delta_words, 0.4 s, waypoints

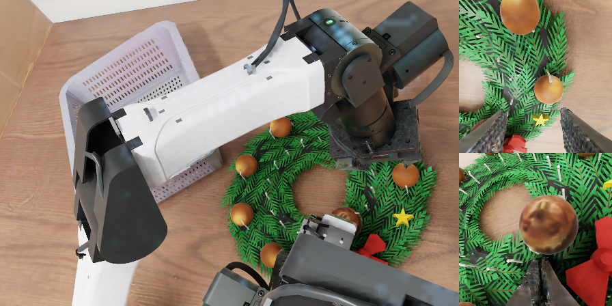R -133 669 245, 18 63 75, 86 28 -44, 0. L -32 610 336, 6 100 3, 99 -5 -13, 46. Camera 699, -33 79 52, 92 39 0

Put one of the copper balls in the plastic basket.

R right 1 down 14 near 8 tipnear 4 ccw 1 L right 19 down 30 near 4 tipaway 2 ccw 1 open 1
